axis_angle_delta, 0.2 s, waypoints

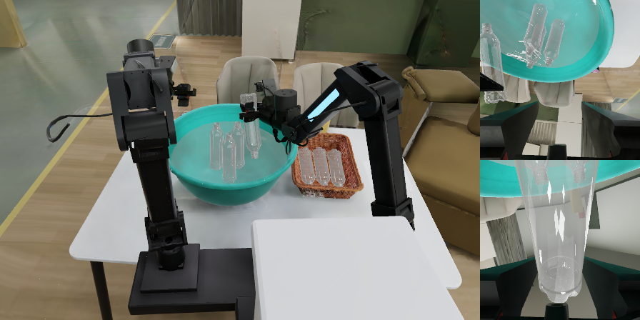R 476 46 322, 84 51 -15, -49 85 18, 49. L 384 260 388, 67 -28 -68, 28 95 -11, 55. Camera -466 128 847, 78 -5 -62, -5 -100 1

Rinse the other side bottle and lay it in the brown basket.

right position: 0.7 -1.0 2.7; rotation: -0.17 0.34 0.93 0.4; gripper: 0.8
left position: 0.0 0.0 0.0; rotation: 0.04 -0.45 0.89 0.1; gripper: 5.6
